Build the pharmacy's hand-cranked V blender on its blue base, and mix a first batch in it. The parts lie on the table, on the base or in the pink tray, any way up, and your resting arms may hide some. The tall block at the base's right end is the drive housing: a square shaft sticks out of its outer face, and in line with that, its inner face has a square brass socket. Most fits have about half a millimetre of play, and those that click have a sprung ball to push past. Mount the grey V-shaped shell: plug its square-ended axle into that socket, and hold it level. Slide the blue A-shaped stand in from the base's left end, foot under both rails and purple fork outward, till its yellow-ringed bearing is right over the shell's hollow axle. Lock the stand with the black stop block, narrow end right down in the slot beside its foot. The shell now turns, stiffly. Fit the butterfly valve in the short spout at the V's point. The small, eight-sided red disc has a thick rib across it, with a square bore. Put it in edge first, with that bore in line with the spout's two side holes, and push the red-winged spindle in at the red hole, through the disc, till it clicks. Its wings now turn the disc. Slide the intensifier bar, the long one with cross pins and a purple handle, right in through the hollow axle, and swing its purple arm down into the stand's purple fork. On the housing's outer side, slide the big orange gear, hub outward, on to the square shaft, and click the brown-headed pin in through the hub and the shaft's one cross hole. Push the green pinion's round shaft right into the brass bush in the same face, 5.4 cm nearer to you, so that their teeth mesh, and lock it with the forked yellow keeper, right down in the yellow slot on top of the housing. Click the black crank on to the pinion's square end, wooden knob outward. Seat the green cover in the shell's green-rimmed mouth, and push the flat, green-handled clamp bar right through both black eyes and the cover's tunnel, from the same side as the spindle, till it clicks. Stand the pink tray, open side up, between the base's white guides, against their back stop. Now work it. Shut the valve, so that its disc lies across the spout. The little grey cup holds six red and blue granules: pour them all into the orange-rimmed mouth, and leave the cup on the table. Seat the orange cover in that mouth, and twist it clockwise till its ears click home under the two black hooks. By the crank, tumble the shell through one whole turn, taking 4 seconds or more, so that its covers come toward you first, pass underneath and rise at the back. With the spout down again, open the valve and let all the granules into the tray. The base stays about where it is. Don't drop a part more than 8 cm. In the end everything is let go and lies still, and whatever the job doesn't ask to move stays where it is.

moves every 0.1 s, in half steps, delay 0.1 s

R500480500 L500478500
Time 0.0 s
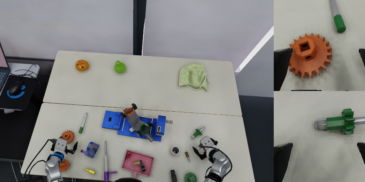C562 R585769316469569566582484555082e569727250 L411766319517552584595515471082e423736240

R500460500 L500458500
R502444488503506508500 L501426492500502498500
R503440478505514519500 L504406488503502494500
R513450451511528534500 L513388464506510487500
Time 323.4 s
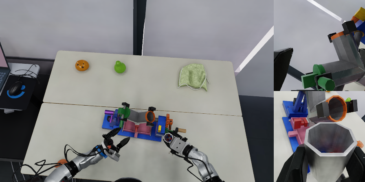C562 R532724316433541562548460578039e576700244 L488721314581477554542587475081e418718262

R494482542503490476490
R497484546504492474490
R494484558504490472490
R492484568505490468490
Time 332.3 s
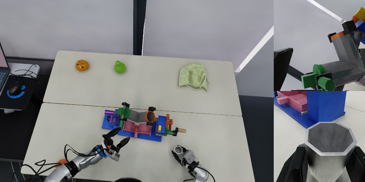C562 R551769309439526575577499564039e555744235 L488721314581477554542587475081e418718262

R491526491
R491508493
R491498495
R491498495
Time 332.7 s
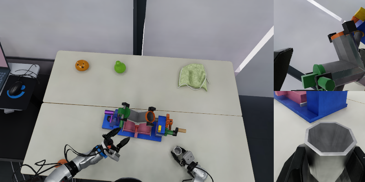C562 R551772308438526574577499564039e554744237 L488721314581477554542587475081e418718262

R491498495
R491498493
R493498495
R495500495
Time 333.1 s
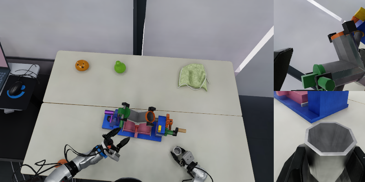C562 R550772308438525574576499565039e554744237 L488721314581477554542587475081e418718262

hold
hold
hold
hold
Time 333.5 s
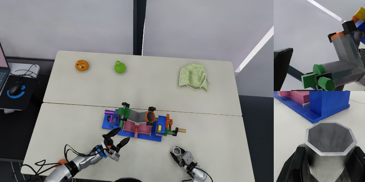C562 R550772308437525574576499565039e554744237 L488721314581477554542587475081e418716262

R502500502502500500516 L490496511495498509500
R502502502502500500516 L479492519487494518500
R502502502502500500514 L457514530475490531500
R501496506 L444540536467488536500
R511492494 L418572535456486542460
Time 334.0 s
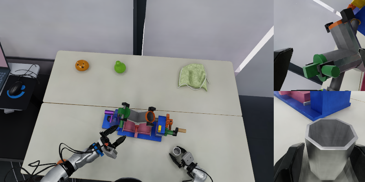C562 R550773307437525573576500566053e555744236 L480726319580502560525590463075e416709260

R521488481 L401586530449484545460
R535482467 L381594515445484547464
R542476462 L372596504443482544484
R553456471507502497500 L365586484442482540494
